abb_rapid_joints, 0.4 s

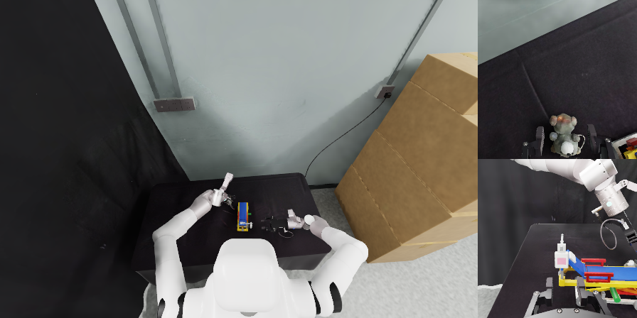R joints 56 51 -101 -63 84 -48 70, 379 -136 126, 4 100 -1, 100 -4 3, 32. L joints -74 22 92 -64 -96 36 22, 621 62 75, 54 -24 -81, -42 -91 -1, 59. Camera -58 14 1181, 67 -3 -74, -7 -100 -3
T_ROB_R: MoveAbsJ [55.7,50.8,-101.2,-63.2,84.2,-47.9,69.8], vmax, fine, tool0;
T_ROB_R: g_MoveTo 32.5;
T_ROB_L: MoveAbsJ [-73.7,22.4,92.3,-63.8,-95.9,36.4,22.1], vmax, fine, tool0;
T_ROB_L: g_MoveTo 59.1;

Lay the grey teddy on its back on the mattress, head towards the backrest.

T_ROB_R: g_MoveTo 31.7;
T_ROB_L: MoveAbsJ [-72.5,19.5,93.5,-58.2,-93.7,34.6,18.6], vmax, fine, tool0;
T_ROB_L: g_MoveTo 60.2;
